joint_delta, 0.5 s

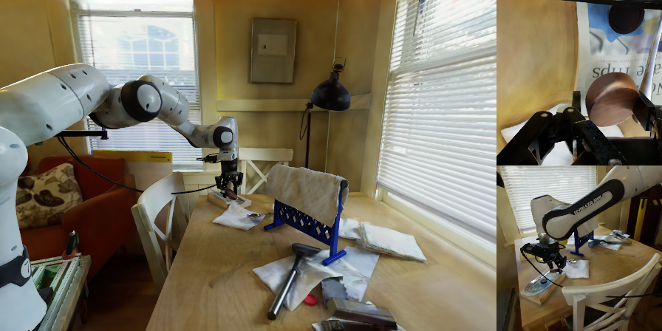R joints 45 62 -12 -58 10 118 110, 617 476 68, 1 -3 -100, 96 27 1, 55. Camera 286 -528 430, 38 90 -21, 92 -39 1

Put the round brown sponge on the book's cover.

R489527508544510488506460
